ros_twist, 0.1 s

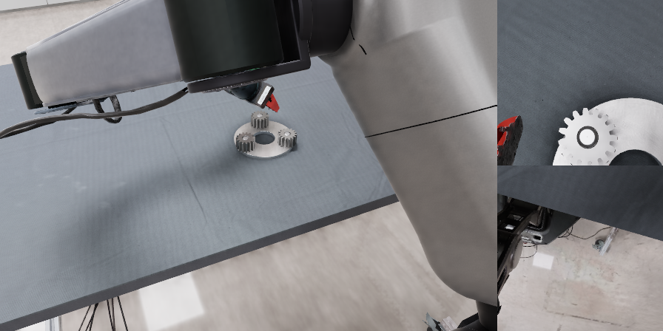R 153 -243 183, -33 1 -94, 26 -96 -10, 98. L 396 12 71, 28 -60 -75, -90 -43 1, 78. Camera -320 362 579, 69 -30 -66, -41 -91 0

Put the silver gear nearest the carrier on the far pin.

right_twist: {linear: {x: 0.000, y: 0.000, z: 0.000}, angular: {x: 0.00, y: 0.00, z: 0.00}}
right_gripper: {position: 0.098}
left_twist: {linear: {x: -0.110, y: 0.108, z: 0.159}, angular: {x: 0.00, y: 0.00, z: 0.00}}
left_gripper: {position: 0.078}
